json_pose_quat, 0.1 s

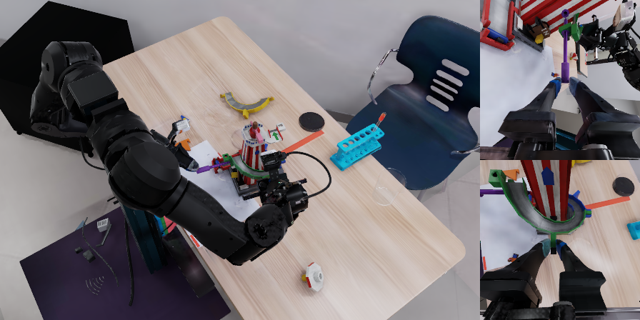R 313 -106 103, 18 67 -72, 96 -27 0, 9. L 182 27 116, 48 -81 -34, -12 -44 89, 13. Camera -98 -572 1094, 33 47 -82, 83 -56 1
{"right": {"position": [0.313, -0.106, 0.103], "rotation": [0.230, -0.738, -0.560, -0.299], "gripper": 0.009}, "left": {"position": [0.182, 0.027, 0.116], "rotation": [0.521, 0.813, 0.081, 0.245], "gripper": 0.013}}

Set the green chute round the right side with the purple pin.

{"right": {"rotation": [0.231, -0.737, -0.561, -0.298], "gripper": 0.000}, "left": {"position": [0.189, 0.026, 0.116], "rotation": [0.520, 0.813, 0.086, 0.246], "gripper": 0.000}}
